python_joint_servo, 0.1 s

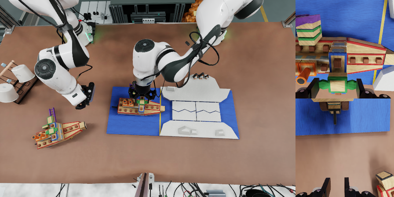R joints 21 16 -2 -112 0 128 -67, 577 -327 174, 0 -1 -100, 100 -7 0, 26. L joints -23 43 -31 -78 36 127 119, 580 -15 191, 26 -7 -96, 6 100 -5, 63. Camera 826 30 936, -33 -2 -94, 0 100 -2
right.servo_j([0.363, 0.280, -0.035, -1.958, 0.008, 2.235, -1.169])
right.gripper.move(0.026)
left.servo_j([-0.408, 0.746, -0.537, -1.365, 0.637, 2.211, 2.076])
left.gripper.move(0.063)

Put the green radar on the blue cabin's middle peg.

left.servo_j([-0.411, 0.769, -0.530, -1.364, 0.648, 2.233, 2.069])
left.gripper.move(0.023)
